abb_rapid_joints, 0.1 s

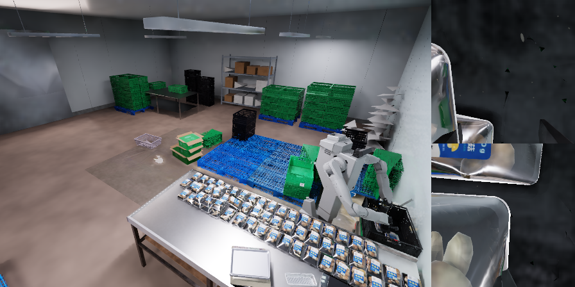R joints -54 -13 96 72 -104 -43 -28, 498 163 -30, 3 31 -95, 60 -77 -23, 0. L joints 27 69 -73 -99 -38 -16 37, 379 327 -40, 7 -27 -96, -58 77 -25, 53. Torso joints -221. Base. Camera 958 -2044 1727, -79 42 -45, 47 88 0
T_ROB_R: MoveAbsJ [-54.0,-13.1,96.3,71.8,-103.9,-42.9,-28.5], vmax, fine, tool0;
T_ROB_R: g_MoveTo 0.0;
T_ROB_L: MoveAbsJ [26.6,68.9,-73.3,-99.2,-38.1,-16.4,37.4], vmax, fine, tool0;
T_ROB_L: g_MoveTo 53.1;
Set_torso [-221.5];
Set_base [0.0,0.0,0.0];

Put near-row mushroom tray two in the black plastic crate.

T_ROB_R: MoveAbsJ [-53.1,-12.1,97.5,68.7,-101.5,-42.1,-24.9], vmax, fine, tool0;
T_ROB_L: MoveAbsJ [26.1,67.4,-73.8,-96.5,-39.8,-17.0,35.1], vmax, fine, tool0;
T_ROB_L: g_MoveTo 54.3;
